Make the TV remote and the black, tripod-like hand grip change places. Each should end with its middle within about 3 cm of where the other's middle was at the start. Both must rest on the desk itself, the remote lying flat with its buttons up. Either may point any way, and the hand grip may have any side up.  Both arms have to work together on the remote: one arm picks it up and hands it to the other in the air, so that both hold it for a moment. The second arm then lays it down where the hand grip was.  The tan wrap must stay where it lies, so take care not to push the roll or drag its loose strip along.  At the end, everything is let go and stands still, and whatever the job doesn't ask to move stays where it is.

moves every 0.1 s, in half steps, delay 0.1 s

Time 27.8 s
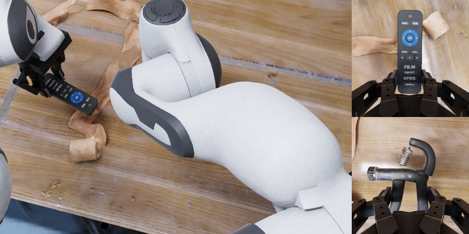C565 R498739366501600499599499486059e541624269 L436734376514599490454498411038e438609281

R407578504502488502490 L451494509503458497490
R439592513502488502490 L467494509505470497490
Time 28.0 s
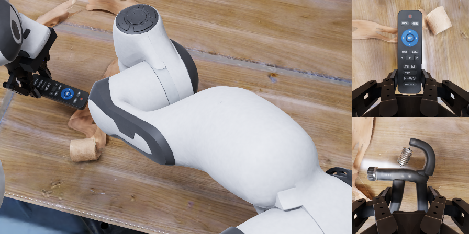C565 R488743364501600499600498491059e537627270 L430734376515599492467497406038e436608281

R469582519503488503490 L486494509505482497490
R484566522503486503490 L495496507505488497490
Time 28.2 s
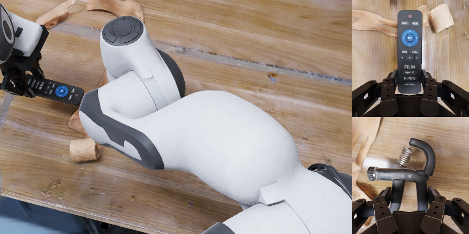C565 R484750363502600498600498495059e535631272 L427734376516599493473498404038e435608281

R489542523503486503490 L502496508504494499490
R490524521503486503490 L502496508504496499490
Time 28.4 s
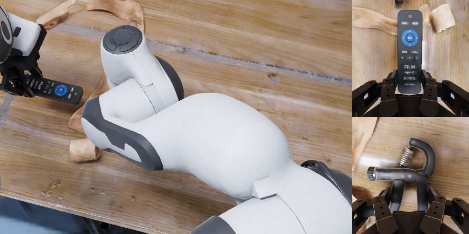C565 R484756363502600498600498498059e534634274 L427734376516599494476498403038e435608281

R490512519503490505490 L502496508
R489508517503494505490 L502496508
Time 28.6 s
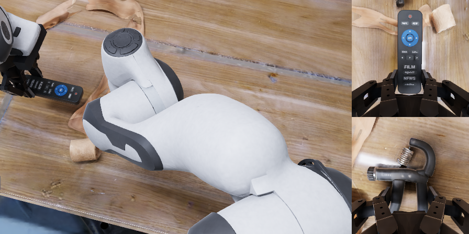C565 R484758363503600498600497502059e534636275 L427734376516599494476498403038e435608281

R489508517505498505490 L501496506
R489508515503498505490 L503496503
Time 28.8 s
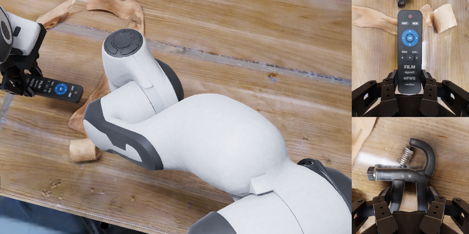C565 R484759364502600498600498503059e534637276 L427734377516599495477499403038e435608281

R489506515503500505490
R489504515
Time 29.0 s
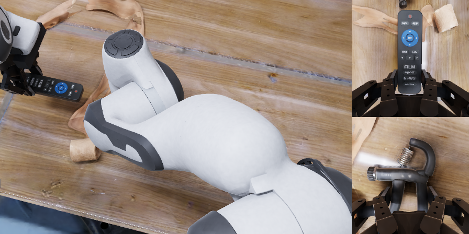C565 R484760364502600498600498503059e534637276 L427733377516599496477499403038e435608281

R489502515
R488502513
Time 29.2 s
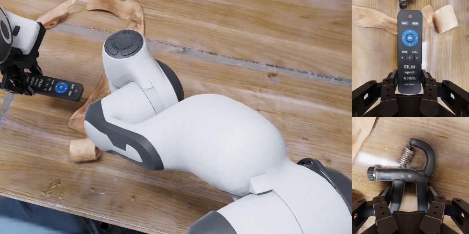C565 R484760364502600498600498503059e534637276 L427733377517599496477500403038e435608280

R488502513
R488502513
R490502510
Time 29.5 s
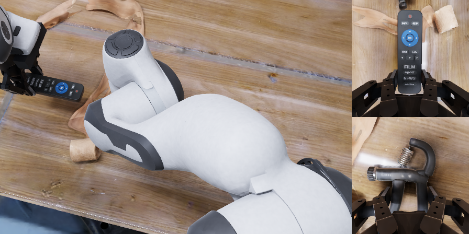C565 R484760364502600499600498503059e534637276 L427733377517599496477500403038e435608280

R492502508
R495502505
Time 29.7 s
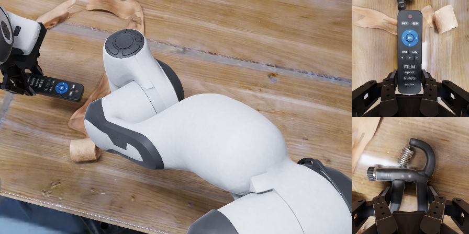C565 R483760365501600499600499503059e534638276 L427733377517599496477500403038e435608280

hold
hold
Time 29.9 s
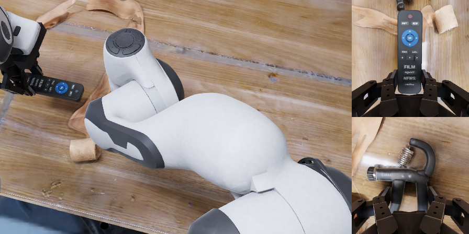C565 R482760366500600499600500503059e534638277 L427733377516599496477500403038e435608280

hold
hold
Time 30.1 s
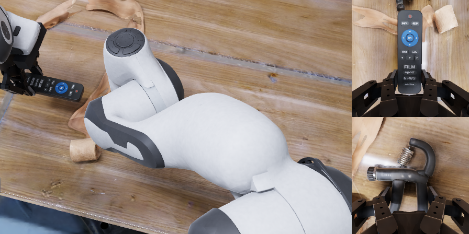C565 R482760366500600499600500503059e534638277 L427733377516599496477500403038e435608280

R500500498500498500526
R500498498500498500526
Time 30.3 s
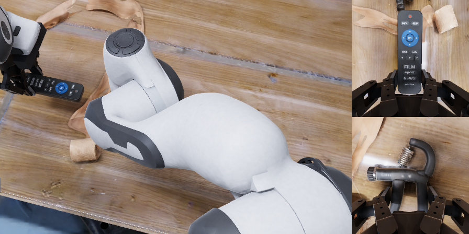C565 R482760366500600499600500503059e534638277 L427733377516599496477500403038e435608280

R502484498500500500526
R502470498500500500520
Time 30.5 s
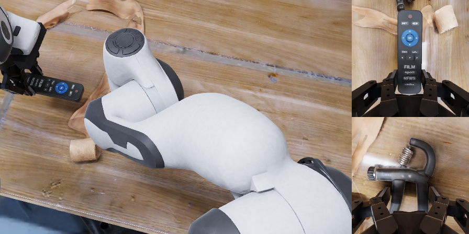C565 R482760366500600499600500504071e534638277 L427733377516599496477500403038e435608280

R502454498498508500507
R505440495496516501500
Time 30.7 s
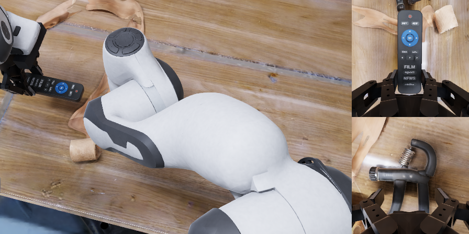C565 R482759366499600500600501504085e534638277 L427733377516599496477500403038e435608280

R508430490493532504500
R509424484488548509500
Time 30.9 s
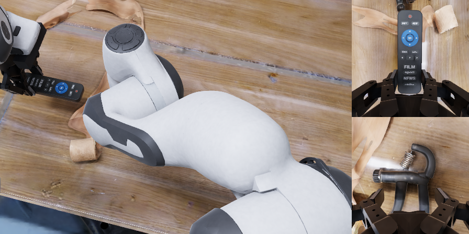C565 R481757368499600500600501501085e535637276 L427733377516599496477500403038e435608280

R510424479485560514500
R513426475483568514500
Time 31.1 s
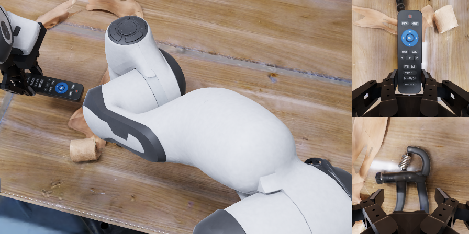C565 R482752368496600499599504490085e536636276 L427733377516599496477500403038e435608280

R518432471481572514500
R523436464479574517500
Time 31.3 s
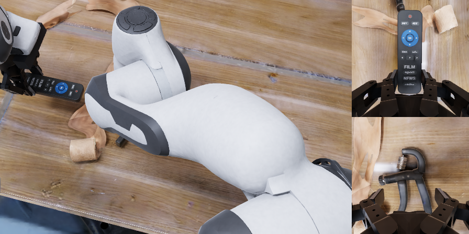C565 R482748369492600498596507474085e537634275 L427733377516599496477500403038e435608280

R526440460479574517500
R531444454479574517500
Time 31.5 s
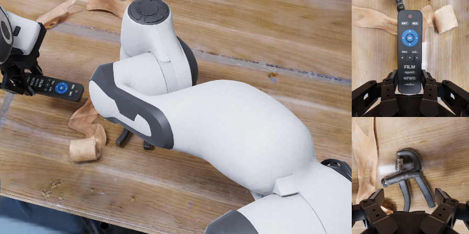C565 R483744369487599496590510457085e539632274 L427733377516599496477500403038e435608280

R533448452479574517500
R531454452481574516500
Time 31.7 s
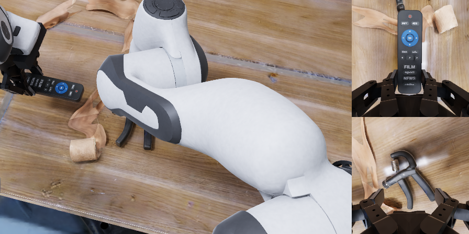C565 R486741369481598495580512442085e541629273 L427733377517599496477500403038e435608280

R527460455481574516500 L504500499
R526464458483574516500 L510500498
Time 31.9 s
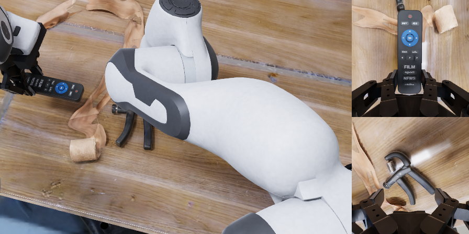C565 R488739368476597494568512428085e543627271 L427733377517599496477500403038e435608280

R522468458483574516500 L525500494
R520472461483574516500 L541500491
